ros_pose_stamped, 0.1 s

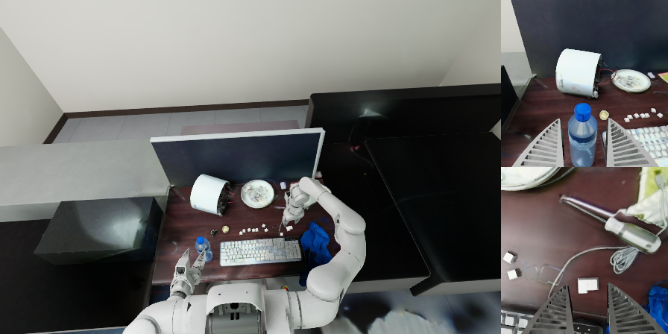R 525 -269 59, 7 2 -100, 21 -98 -1, 51. L 311 203 256, 86 -8 -50, -9 -100 0, 60. Camera -127 -43 1339, 65 -2 -76, -5 -100 -3
right_pose: {position: {x: 0.5251, y: -0.2694, z: 0.0586}, orientation: {x: -0.994, y: -0.105, z: -0.035, w: 0.007}}
right_gripper: {position: 0.0514}
left_pose: {position: {x: 0.3115, y: 0.2028, z: 0.2565}, orientation: {x: 0.866, y: -0.038, z: 0.499, w: 0.023}}
left_gripper: {position: 0.0604}

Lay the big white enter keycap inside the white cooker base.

right_pose: {position: {x: 0.5240, y: -0.2695, z: 0.0486}, orientation: {x: -0.993, y: -0.113, z: -0.035, w: 0.007}}
right_gripper: {position: 0.0469}
left_pose: {position: {x: 0.3115, y: 0.2027, z: 0.2565}, orientation: {x: 0.866, y: -0.038, z: 0.499, w: 0.023}}
left_gripper: {position: 0.0618}
